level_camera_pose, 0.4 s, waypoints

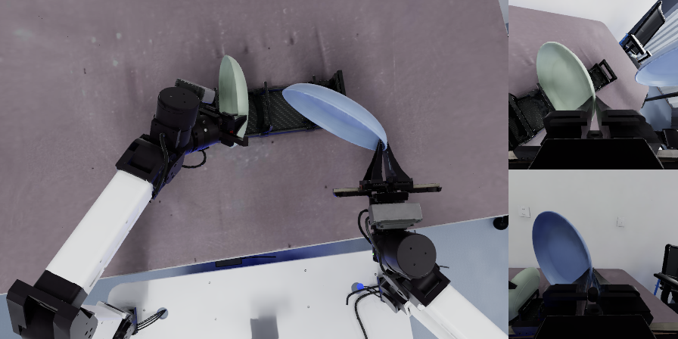R 218 650 143, -5 -12 99, 100 -4 5, 4. L -23 754 216, 66 62 42, 75 -50 -44, 4. Camera 929, 0 99 15, 100 0 0
R554662286495488599600496505004 L494688304566562542575450456004

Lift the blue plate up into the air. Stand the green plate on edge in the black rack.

R554662286495488599600496505000 L494690304566563542575451456000
